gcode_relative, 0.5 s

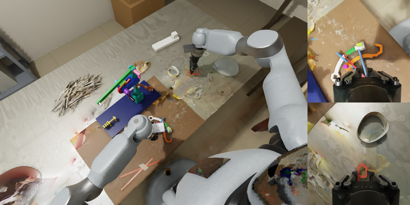R 565 -464 43, -1 -1 -100, 87 -50 0, 25. L 330 -26 68, 3 -34 -94, -88 44 -19, 13. Camera 138 129 960, 36 -24 -90, -55 -83 0

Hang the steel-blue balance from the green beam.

T1 G91 G1 X0.0 Y0.0 Z0.0 A0.0 B0.0 C0.0 S0.0
T2 G91 G1 X1.6 Y-5.3 Z-14.1 A-4.9 B9.9 C8.7 S12.3
